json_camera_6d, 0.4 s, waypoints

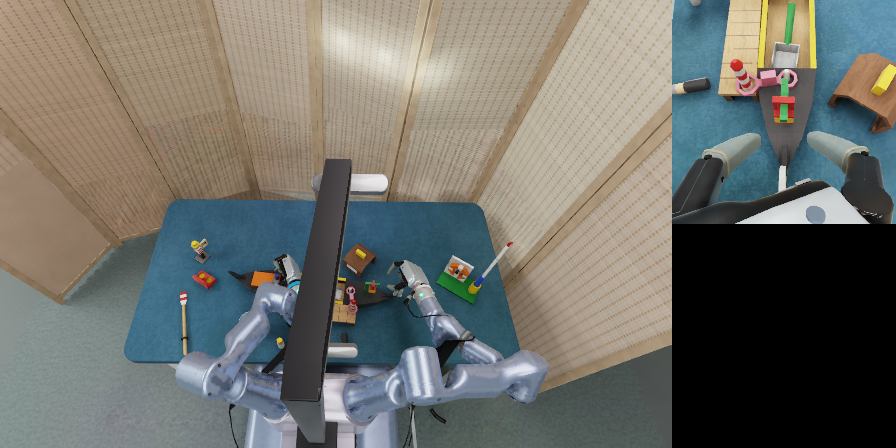R 181 189 1262, -67 37 65, 10 -82 57, 37, tips 3 70 132, 5 129 139, -7 87 84, -25 86 81, -44 91 80. L -225 189 1373, -79 25 56, 14 -82 56, 26, tips -1 69 136, 1 119 143, 11 83 87, 29 83 82, 48 89 80. Camera 1333, 2 -55 -83
{"right": {"position": [0.181, 0.189, 1.262], "rotation": [-0.738, -0.446, -0.506, 0.102, -0.815, 0.570], "gripper": 0.037, "thumb": [0.003, 0.070, 0.132], "index": [0.005, 0.129, 0.139], "middle": [-0.007, 0.087, 0.084], "ring": [-0.025, 0.086, 0.081], "little": [-0.044, 0.091, 0.080]}, "left": {"position": [-0.225, 0.189, 1.373], "rotation": [-0.601, -0.516, -0.610, 0.136, -0.818, 0.559], "gripper": 0.026, "thumb": [-0.001, 0.069, 0.136], "index": [0.001, 0.119, 0.143], "middle": [0.011, 0.083, 0.087], "ring": [0.029, 0.083, 0.082], "little": [0.048, 0.089, 0.080]}}

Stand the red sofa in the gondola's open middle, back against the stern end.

{"right": {"position": [0.181, 0.188, 1.262], "rotation": [-0.735, -0.445, -0.512, 0.099, -0.817, 0.568], "gripper": 0.039, "thumb": [0.003, 0.070, 0.132], "index": [0.005, 0.128, 0.139], "middle": [-0.007, 0.087, 0.084], "ring": [-0.025, 0.086, 0.081], "little": [-0.044, 0.091, 0.080]}, "left": {"position": [-0.221, 0.179, 1.358], "rotation": [-0.590, -0.511, -0.625, 0.128, -0.824, 0.553], "gripper": 0.032, "thumb": [-0.001, 0.070, 0.135], "index": [0.001, 0.118, 0.143], "middle": [0.011, 0.083, 0.087], "ring": [0.029, 0.083, 0.082], "little": [0.048, 0.089, 0.080]}}
